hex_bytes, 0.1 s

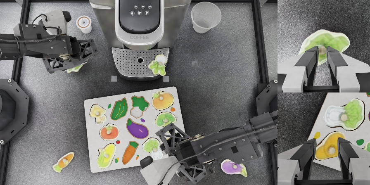R 77 723 7, -21 98 -4, -55 -9 83, 28. L -213 745 298, -12 97 22, 92 2 40, 10. Camera 792, -1 97 25, 100 1 0

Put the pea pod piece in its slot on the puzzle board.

7C27A27F484A8226DC9987708277B27817E3A19FFF
